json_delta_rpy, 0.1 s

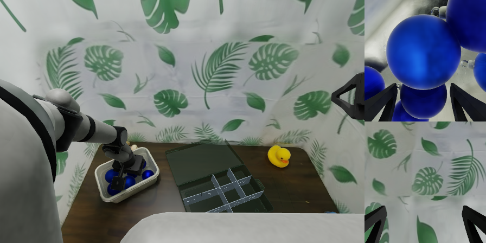R 319 -259 516, 79 -2 -61, 2 100 0, 89. L 441 266 34, 6 0 -100, 16 99 1, 60. Base. Camera 62 60 708, 71 0 -71, 1 -100 0

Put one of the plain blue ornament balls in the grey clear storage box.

{"left": {"position": {"x": 0.9, "y": -1.2, "z": 0.1}, "rotation": {"roll": -0.1, "pitch": -0.1, "yaw": -0.2}, "grip": 0.61}}
